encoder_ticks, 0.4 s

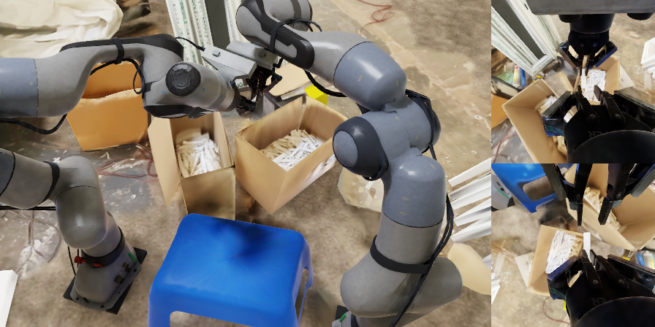R joints 26 23 19 -74 3 89 58, 455 61 377, -22 6 -97, 25 97 0, 14. L joints -52 -37 7 -149 45 143 119, 383 78 411, 67 -17 -72, -24 -97 0, 36. Camera -432 -172 1184, 61 18 -77, 28 -96 0
2339,2307,2264,1209,2088,3057,2705,14,1452,1627,2128,349,2560,3676,3402,36

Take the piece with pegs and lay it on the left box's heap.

2339,2306,2263,1209,2088,3056,2705,0,1504,1716,2132,353,2616,3777,3370,36
